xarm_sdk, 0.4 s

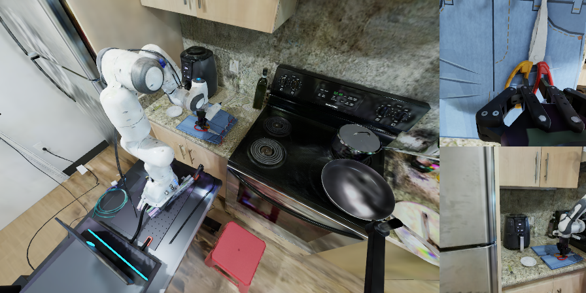R 422 -20 33, -1 0 -100, -100 7 1, 25. Camera -260 -488 881, 54 27 -80, 44 -90 -1
arm.set_servo_cartesian([422.4, -19.6, 33.1, 179.4, 0.0, -94.0])
arm.set_gripper_position(247)

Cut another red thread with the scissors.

arm.set_servo_cartesian([463.8, -2.4, 35.6, 179.8, 0.2, -93.9])
arm.set_gripper_position(0)
